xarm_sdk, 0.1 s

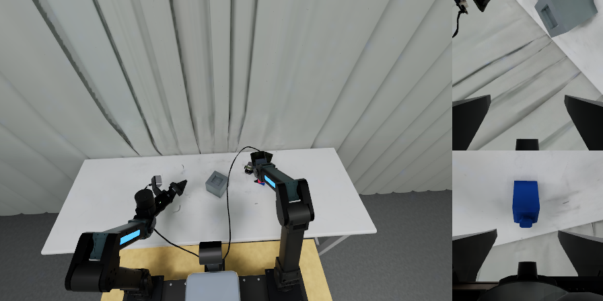R 464 -250 127, 51 -24 -83, 46 89 2, 84. L 360 135 221, 77 -59 -25, 14 54 -83, 84. Camera -97 -37 1002, 64 -3 -77, -5 -100 0
right.set_servo_cartesian([464.4, -249.7, 127.3, 178.7, 34.3, 152.1])
right.set_gripper_position(850)
left.set_servo_cartesian([360.0, 135.1, 221.2, -106.6, 29.6, -135.6])
left.set_gripper_position(850)

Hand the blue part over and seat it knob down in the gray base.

right.set_servo_cartesian([472.9, -249.5, 110.1, 180.7, 29.0, 150.7])
left.set_servo_cartesian([378.0, 111.1, 220.8, -101.9, 20.6, -139.0])
